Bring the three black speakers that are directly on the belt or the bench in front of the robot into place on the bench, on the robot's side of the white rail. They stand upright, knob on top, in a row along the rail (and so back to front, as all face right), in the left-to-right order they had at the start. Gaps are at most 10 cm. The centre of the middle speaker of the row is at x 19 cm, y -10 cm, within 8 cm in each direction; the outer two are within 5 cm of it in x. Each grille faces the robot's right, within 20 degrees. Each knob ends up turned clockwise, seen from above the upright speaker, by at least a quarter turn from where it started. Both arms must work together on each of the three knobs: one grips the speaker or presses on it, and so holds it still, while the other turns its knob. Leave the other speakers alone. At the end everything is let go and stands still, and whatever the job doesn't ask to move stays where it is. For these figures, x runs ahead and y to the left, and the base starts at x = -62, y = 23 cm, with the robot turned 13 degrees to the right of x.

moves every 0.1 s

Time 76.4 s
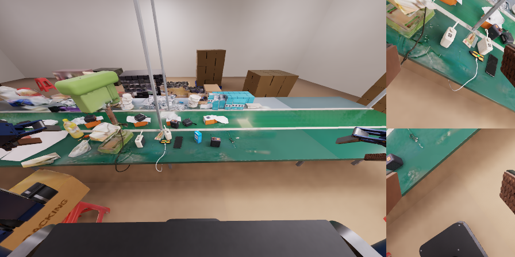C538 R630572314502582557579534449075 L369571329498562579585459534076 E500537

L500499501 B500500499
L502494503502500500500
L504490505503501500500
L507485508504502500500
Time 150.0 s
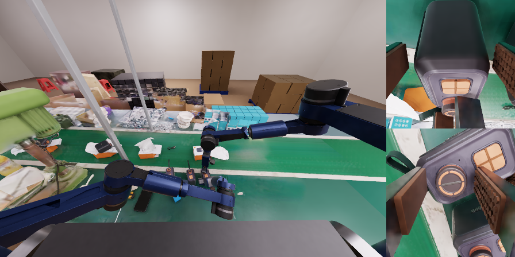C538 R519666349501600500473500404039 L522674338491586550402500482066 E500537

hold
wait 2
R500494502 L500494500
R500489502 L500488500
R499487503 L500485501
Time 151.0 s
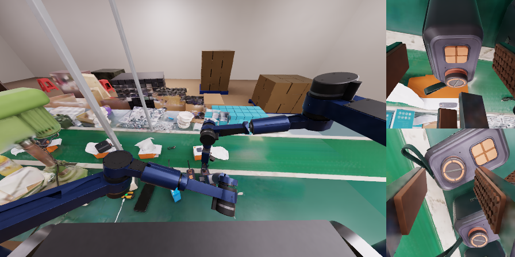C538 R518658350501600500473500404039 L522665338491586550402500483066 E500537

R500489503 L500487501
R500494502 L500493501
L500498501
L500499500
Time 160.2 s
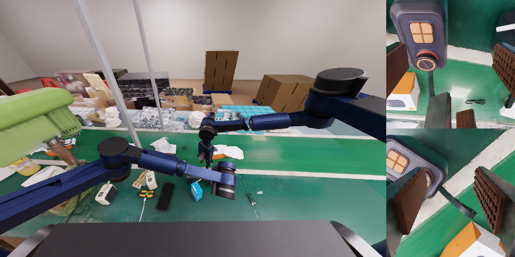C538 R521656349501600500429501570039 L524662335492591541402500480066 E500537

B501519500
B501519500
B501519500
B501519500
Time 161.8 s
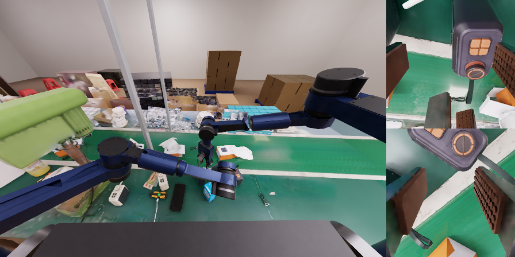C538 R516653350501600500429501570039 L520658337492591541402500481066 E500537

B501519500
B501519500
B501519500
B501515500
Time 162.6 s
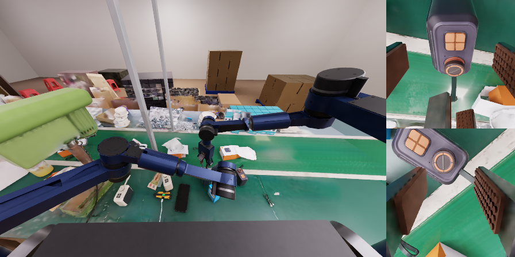C539 R519658351501600500428501570039 L523663338491591541402500480066 E500537

hold
R500500500500478500500 L500504500
R500500500500456500500 L500509500
R500500500500451500500 L499511500
R500500500500450500500 L499511500
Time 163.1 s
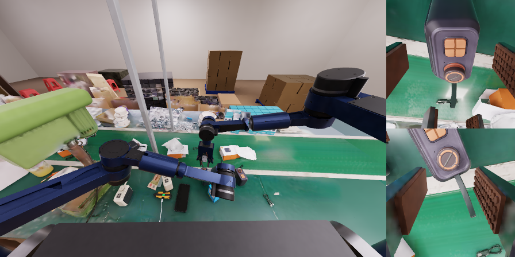C539 R519658351501600500401501514039 L523666338492591541402500480066 E500537

R500500500500450500500 L500511500
R500500500500451500500 L500511499
R500500500500451500500 L499511500
R500500500500450500500 L499512500
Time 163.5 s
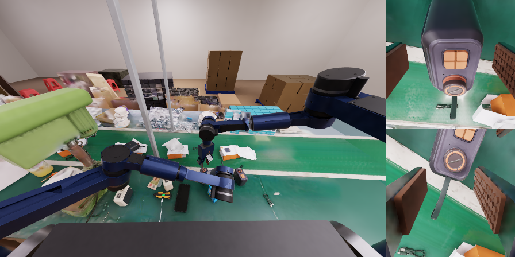C539 R519658351501600500420500440039 L523671338492591541402500480066 E500537

R499500500500450500500 L499512499
R500500500500451499500 L500511499
R500505499500473500500 L500506500501500500495
R500511498500495500500 L500502500501500500495
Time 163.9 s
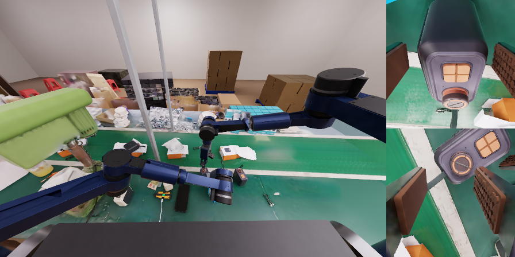C539 R519659352501600501462501408039 L523674338492591542402500481064 E500537

R501514496 L500501499500500500495
R500514496 L500500499499500499489
R500514496 L500500500500500500489
R500515496 L499500501500500500489
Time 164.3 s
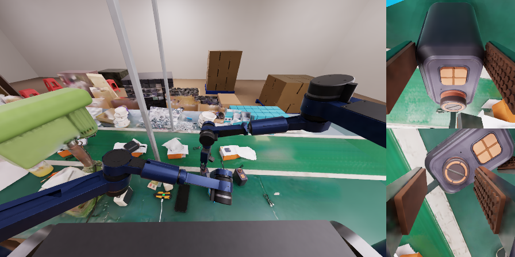C539 R519664351501600501462501408039 L523674338492591541402500481054 E500537

R500514497 L500500499500500500489
R500513497 L499500500500500500495
R500507498499500500495 L501500500500500500495
R500502499499500500495 L500500500500500500495
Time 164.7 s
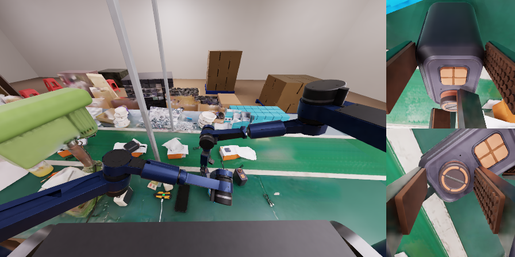C539 R520669350501600500462500408037 L523674338492591541402500481054 E500537

R500500500500500501495 L500500500500500500505
R500500499500500501489
R499500498500500500495
R500500500500500500489
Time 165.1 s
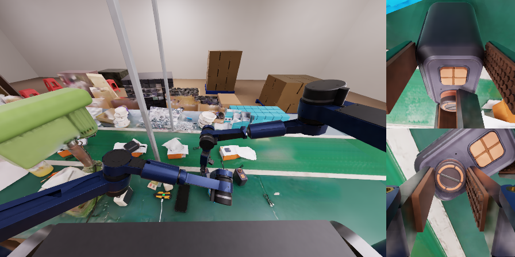C539 R519669349500600500462500408026 L523674338492591541402500481054 E500537

R500500500500500500489
R500500501500500500495
R500500500500500500495
R500500500500523500495
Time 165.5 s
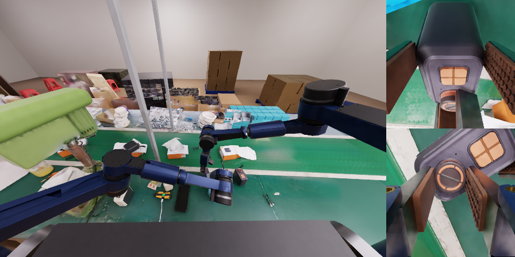C539 R519669349500600500455500411025 L523674338492591541402500481054 E500537

R500500500500545500505
R500500500500549500500
R500500500500549500500
R500500500500550500500
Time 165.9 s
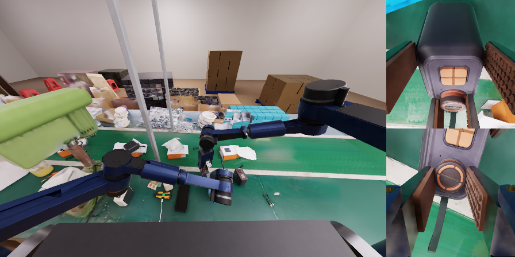C539 R519669349500600500406500467025 L523674338492591541402500480054 E500537

R500500500500550500500
R500500500500549500500
R500499500500549500500
R500499500500550500500
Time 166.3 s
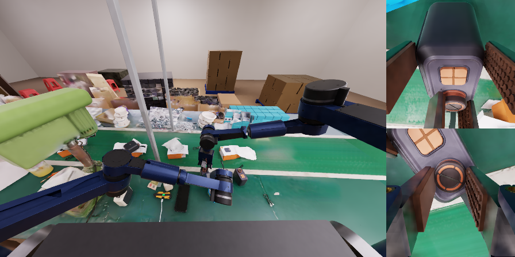C539 R520669349500600500410500543025 L523674338492591541402500480054 E500537

R500500500500550500500
R500500500500527500514 L500499500500500500514
R500500500500505500512 L500499500500500500511
R500500500500500500509 L500500500500499499509
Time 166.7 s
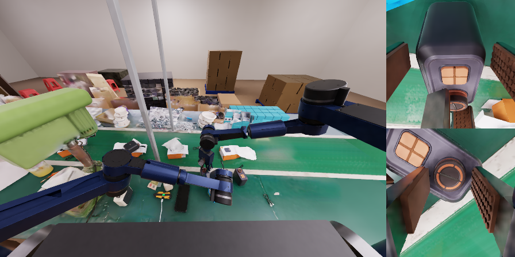C539 R520669349500600500429500570035 L523674338492591541402500481064 E500537

hold
hold
hold
R499494501500500500508 L500494500
R499489503500500500508 L500488500
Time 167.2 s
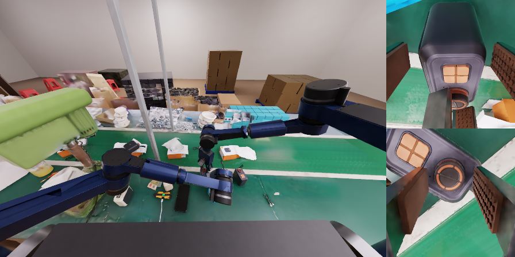C539 R519668349500600500429500570039 L523673338492591541402501481064 E500537

R499486505500500500506 L500485501
R499486505 L500485501
R499486505 L500486501
R499486505 L500486501
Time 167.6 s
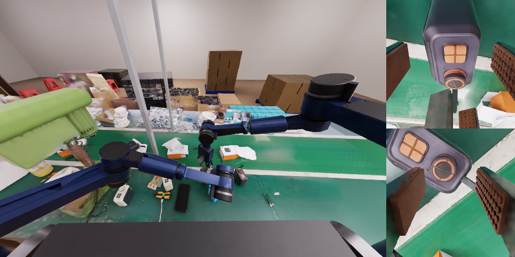C539 R519662351500600499429501570042 L523667338492591541402501481064 E500537

R499486505 L500485501
R499486504 L501485501
R500492502 L501492501
R500497501 L500497500
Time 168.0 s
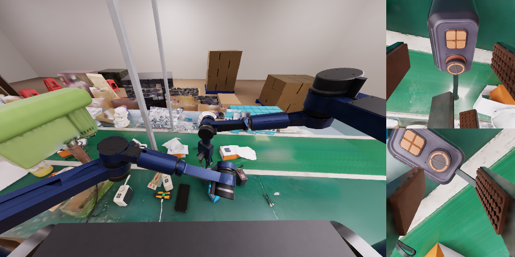C539 R518658352500600500429500570042 L523663338493591541402501481064 E500537

hold
hold
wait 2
R503495502 L497496499498500500500
R506490504 L493492497496500500500
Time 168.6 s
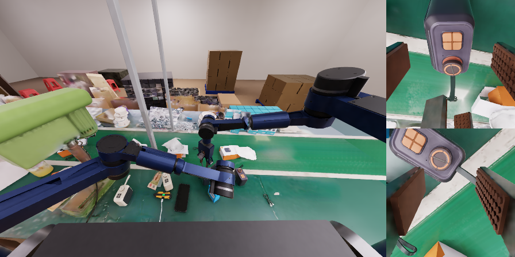C539 R519656353500600500429501570042 L522662337492592539402500480064 E500537

R507488505 L492490498496500499500
R507488505 L492490498496500499500
R507488505 L492489498496500499500
R507488505 L492489497496500499500
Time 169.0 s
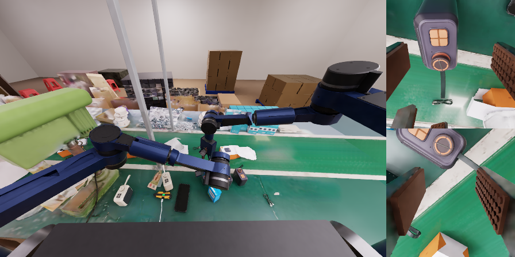C539 R522652355500600500429501570042 L518658335493594533402500480064 E500537

R505493503 L495493499
R505493504 L495493499498500499500
R506490504 L493491497497500499500
R507488505 L491489498496500499500
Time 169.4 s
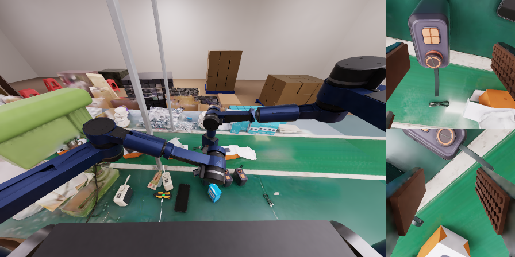C539 R525648356500600500429501570042 L516655334495596529402500480064 E500537

R507488505 L492490497496500499500
R507488505 L492490498496500499500
R507488505 L492490497496500499500
R504492504 L494493499
